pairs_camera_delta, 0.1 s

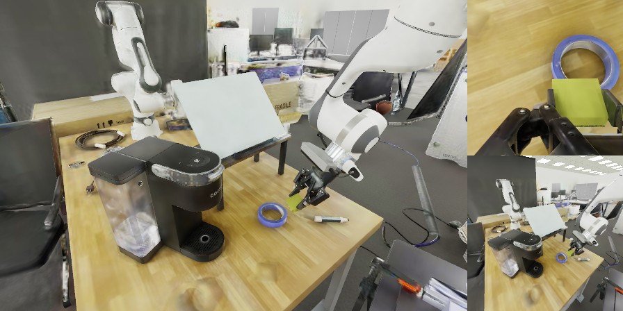R 207 150 747, -58 76 31, -22 -50 84, 52. Camera 584, -1 -87 -49

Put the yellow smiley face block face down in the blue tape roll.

position x=-17 y=+8 z=+16 rotation rx=-2.6 ry=-2.2 rz=+7.2 grip=-40
